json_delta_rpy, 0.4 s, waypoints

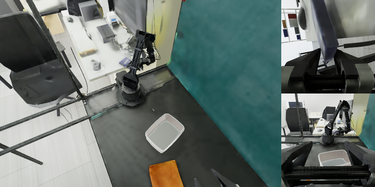R 1 -192 323, 0 99 14, 100 0 3, 63. L 102 724 1, -80 45 -41, 39 -13 -91, 22. Camera -240 -164 951, 26 52 -82, 89 -45 0

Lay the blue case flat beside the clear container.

{"right": {"position": {"x": 0.0, "y": 0.1, "z": -0.1}}, "left": {"position": {"x": 1.3, "y": -1.1, "z": 40.4}, "rotation": {"roll": -0.5, "pitch": -0.1, "yaw": -0.3}, "grip": 0.00}}
